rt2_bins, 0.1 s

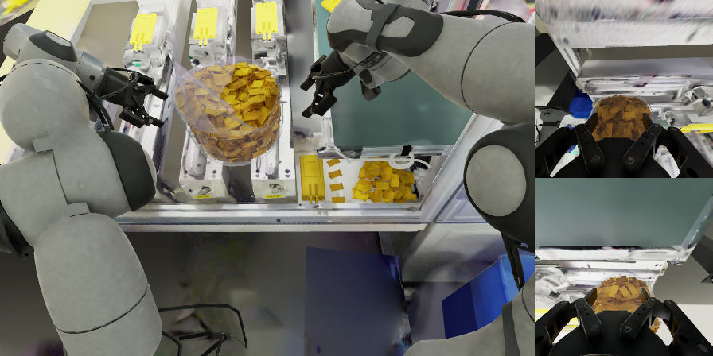R 656 -21 872, 3 59 -81, -100 2 -2, 88. L 658 344 871, 2 -69 -72, 100 0 2, 88. Camera 10 18 1558, 53 7 -85, -1 -100 -9

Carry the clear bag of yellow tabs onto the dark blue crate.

0 129 131 120 127 129 130 0 127 125 121 127 128 129 0
